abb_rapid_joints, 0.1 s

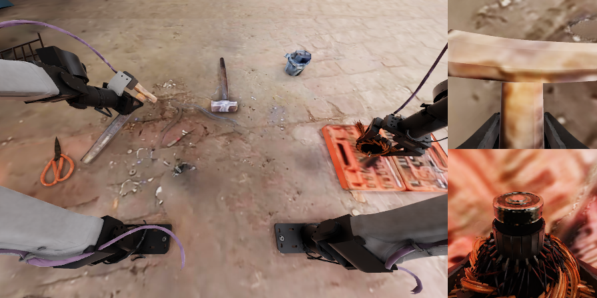R joints -43 121 94 -72 2 -1, 262 -500 68, -13 8 -99, -67 -74 3, 73. L joints 20 114 71 -15 25 49, 463 343 58, 59 -23 -77, -54 -83 -16, 30. Camera 97 -1 448, 38 -1 -92, -1 -100 0
T_ROB_R: MoveAbsJ [-43.3,120.6,94.1,-72.4,1.7,-0.5], vmax, fine, tool0;
T_ROB_R: g_MoveTo 73.3;
T_ROB_L: MoveAbsJ [19.9,114.4,71.0,-15.3,24.7,49.4], vmax, fine, tool0;
T_ROB_L: g_MoveTo 29.6;

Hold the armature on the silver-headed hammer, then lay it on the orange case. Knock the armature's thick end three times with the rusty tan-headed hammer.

T_ROB_R: MoveAbsJ [-44.7,120.0,92.0,-68.2,-0.2,-0.2], vmax, fine, tool0;
T_ROB_R: g_MoveTo 89.4;
T_ROB_L: MoveAbsJ [20.3,118.7,68.7,-17.4,26.6,48.4], vmax, fine, tool0;
T_ROB_L: g_MoveTo 68.2;
